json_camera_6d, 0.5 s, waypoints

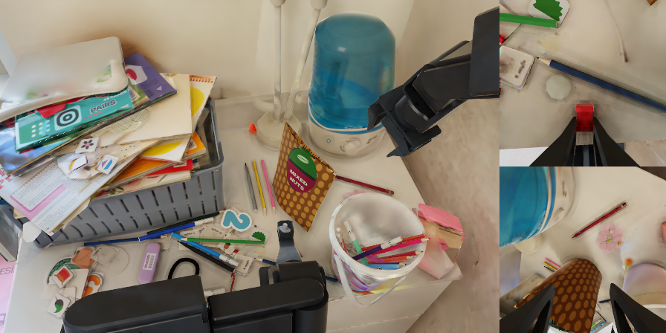R 242 -50 769, -22 39 89, 53 82 -23, 57. L 66 223 780, -3 32 95, 100 -7 6, 17. Camera 765, 0 -63 -78
{"right": {"position": [0.242, -0.050, 0.769], "rotation": [0.821, -0.421, 0.385, 0.526, 0.819, -0.228], "gripper": 0.057}, "left": {"position": [0.066, 0.223, 0.780], "rotation": [-0.082, -0.946, 0.313, 0.996, -0.067, 0.058], "gripper": 0.017}}

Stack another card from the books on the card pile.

{"right": {"position": [0.231, -0.040, 0.743], "rotation": [0.929, -0.239, 0.283, 0.326, 0.891, -0.316], "gripper": 0.052}, "left": {"position": [0.065, 0.211, 0.759], "rotation": [-0.085, -0.943, 0.321, 0.996, -0.069, 0.060], "gripper": 0.030}}
